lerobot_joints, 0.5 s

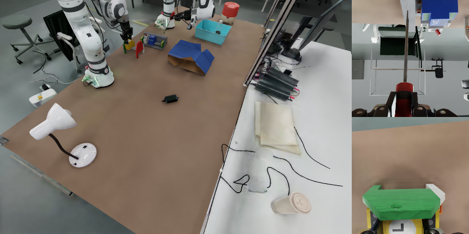R joints 60 -4 40 -154 3 156 -81, -67 -102 103, -1 7 -100, 2 100 7, 45. L joints -3 21 -31 -117 -32 76 -33, 201 200 253, -95 -11 -30, 11 -99 -1, 22. Camera 844 -1147 858, -21 55 -81, 90 44 6
{"right_j1.pos": 60.0, "right_j2.pos": -3.6, "right_j3.pos": 39.7, "right_j4.pos": -154.0, "right_j5.pos": 2.5, "right_j6.pos": 155.7, "right_j7.pos": -81.3, "right_grip.pos": 51, "left_j1.pos": -2.6, "left_j2.pos": 21.4, "left_j3.pos": -31.0, "left_j4.pos": -117.3, "left_j5.pos": -31.8, "left_j6.pos": 76.1, "left_j7.pos": -33.3, "left_grip.pos": 25}

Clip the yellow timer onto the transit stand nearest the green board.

{"right_j1.pos": 59.1, "right_j2.pos": -0.1, "right_j3.pos": 39.5, "right_j4.pos": -149.7, "right_j5.pos": -0.6, "right_j6.pos": 150.1, "right_j7.pos": -79.5, "right_grip.pos": 5, "left_j1.pos": -2.6, "left_j2.pos": 21.4, "left_j3.pos": -31.0, "left_j4.pos": -117.3, "left_j5.pos": -31.8, "left_j6.pos": 76.1, "left_j7.pos": -33.3, "left_grip.pos": 0}
